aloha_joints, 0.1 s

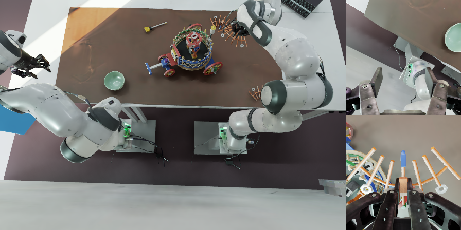R joints 4 -12 -1 -123 9 116 23, 513 -337 245, 8 17 -98, -38 -91 -19, 13. L joints 37 -46 9 -129 5 84 17, 168 651 368, 1 -1 -100, 51 -86 1, 66. Camera -219 11 1142, 25 1 -97, 3 -100 0
[0.638, -0.810, 0.162, -2.258, 0.086, 1.469, 0.301, 0.74, 0.062, -0.217, -0.015, -2.146, 0.165, 2.024, 0.399, 0.14]

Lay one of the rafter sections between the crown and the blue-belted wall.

[0.638, -0.810, 0.162, -2.258, 0.086, 1.469, 0.301, 0.74, 0.093, -0.246, -0.001, -2.151, 0.113, 1.973, 0.250, 0.00]
